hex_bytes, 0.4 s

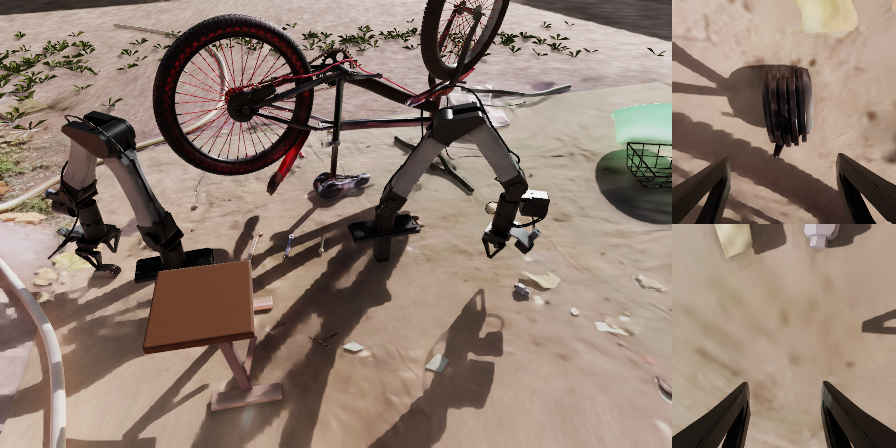R 480 864 1019, -1 100 2, -60 0 -80, 52. L -698 872 995, -1 100 -4, 17 4 98, 78. Camera 951, 0 60 80, 100 0 0

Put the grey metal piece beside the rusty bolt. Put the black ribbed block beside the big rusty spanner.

A1787088F8048089597538028018057FF802800321
